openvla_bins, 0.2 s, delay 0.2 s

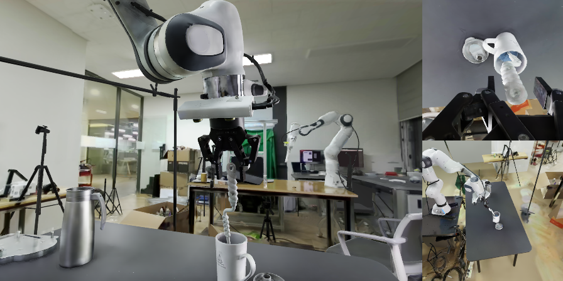R 45 80 470, 9 97 22, -91 -1 41, 52. Camera 344, 1 -100 8

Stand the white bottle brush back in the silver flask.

128 129 128 126 128 129 23
